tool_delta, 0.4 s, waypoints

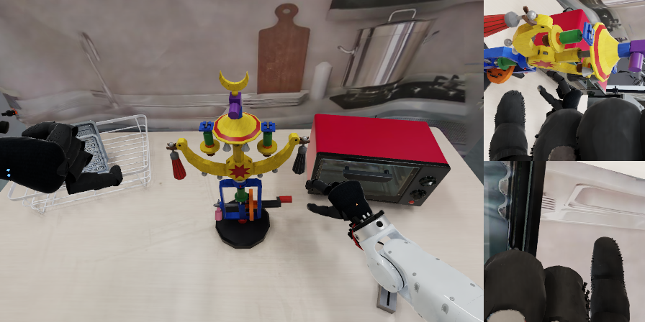R 162 574 414, -78 55 31, 1 50 -86, 32, tips -10 -133 194, -2 -178 190, -4 -127 90, 6 -125 86, 10 -127 69. L -250 305 298, 4 65 76, 100 4 -9, 50, tips -41 127 192, -32 186 187, -11 134 94, -1 132 80, 10 126 67. Camera 697, -2 72 69, 100 3 0

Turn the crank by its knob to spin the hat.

R498501501500499500502t500500500i500500500m500500500r500500500 L500500500500500500502t501500500i501499500r500500500
